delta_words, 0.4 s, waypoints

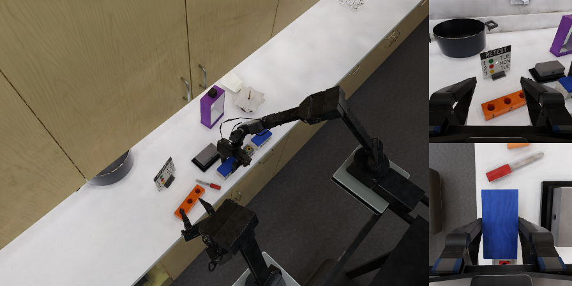R 72 1197 600, -25 92 -30, -73 2 68, 45. L -66 1065 386, -50 21 84, 86 -1 52, 65. Camera 1264, 1 86 51, 100 -1 0

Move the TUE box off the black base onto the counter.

R right 3 down 39 near 2 cw 1 tipleft 1 close 11 L right 0 tipaway 0
